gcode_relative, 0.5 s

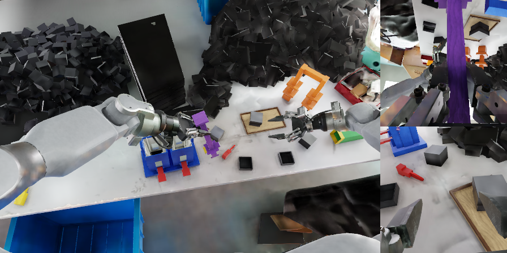R 487 -371 73, 37 81 -46, 91 -41 1, 68. L 478 -103 217, -7 -80 -59, 99 0 -13, 18. Camera 119 69 941, 47 -15 -87, -30 -95 0

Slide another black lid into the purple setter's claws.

T1 G91 G1 X-88.2 Y59.1 Z-23.1 A4.6 B-2.4 C4.5 S68.1
T2 G91 G1 X0.0 Y0.0 Z0.0 A0.0 B0.0 C0.0 S3.3
